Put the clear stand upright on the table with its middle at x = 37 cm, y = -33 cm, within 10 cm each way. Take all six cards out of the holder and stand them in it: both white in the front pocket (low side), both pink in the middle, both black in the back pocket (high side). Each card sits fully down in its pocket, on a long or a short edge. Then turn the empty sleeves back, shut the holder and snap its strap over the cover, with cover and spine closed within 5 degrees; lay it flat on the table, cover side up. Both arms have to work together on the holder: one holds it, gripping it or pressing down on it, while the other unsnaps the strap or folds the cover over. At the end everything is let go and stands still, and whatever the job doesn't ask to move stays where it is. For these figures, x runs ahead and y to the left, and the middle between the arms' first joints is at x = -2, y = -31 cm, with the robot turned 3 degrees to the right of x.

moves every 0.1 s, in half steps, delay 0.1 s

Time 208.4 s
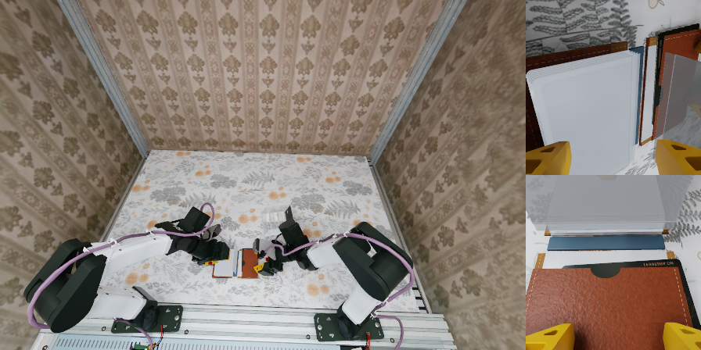C550 R497708327418558501502500600050 L470704326557582498582443495048

R492484510500498508508 L494506496
R489482513503496514514 L494506496
R488484509501494516510 L494506496
R484484509501492520514 L494506496
R482484511503492520509 L494506496
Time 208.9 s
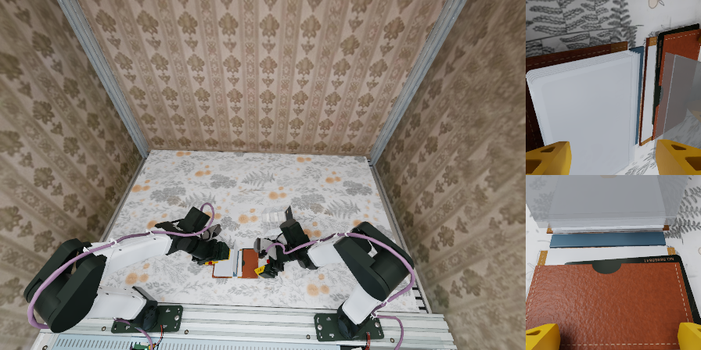C550 R498708327418557500501502600068 L470704326557582498582443495048

R483486513503494522513 L494506496
R483486513503494522509 L494506496
R482486511503494522514 L494506496
R484484509503494522510 L494506496
R486484509503496518505 L494506496
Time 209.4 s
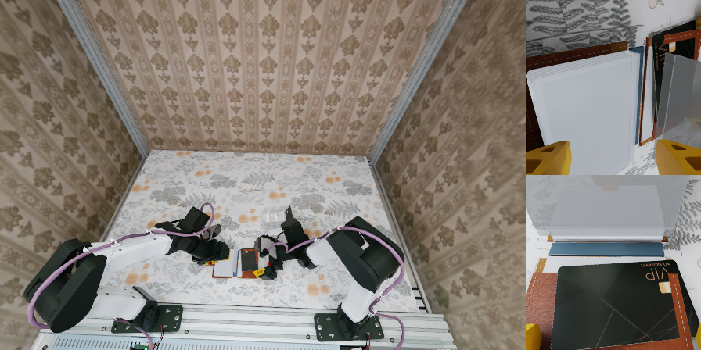C550 R496708328413550498498502600092 L470704326557582498582443495048

R488484505503496514500 L494506496
R488484505503498512500 L494506496
R490484504503498512500 L494506496
R490484504503498512500 L494506496
R490484504502498510500 L494506496
